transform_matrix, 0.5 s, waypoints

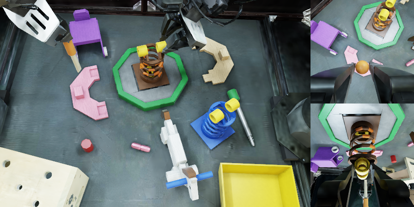R 173 -54 152, -17 60 -78, -96 -27 1, 28. L 100 160 271, 33 -36 -87, -72 -70 2, 19. Camera -261 -11 699, 44 -4 -90, 1 -100 5
right matrix: 0.204 -0.964 -0.172 0.173 -0.750 -0.266 0.605 -0.054 -0.629 0.006 -0.778 0.152; gripper: 0.028
left matrix: 0.612 -0.717 0.334 0.100 -0.618 -0.697 -0.364 0.160 0.494 0.016 -0.869 0.271; gripper: 0.019

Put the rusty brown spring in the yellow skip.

right matrix: 0.204 -0.965 -0.163 0.176 -0.743 -0.261 0.616 -0.054 -0.637 -0.004 -0.771 0.174; gripper: 0.000
left matrix: 0.613 -0.716 0.334 0.100 -0.616 -0.698 -0.364 0.160 0.494 0.018 -0.869 0.271; gripper: 0.000
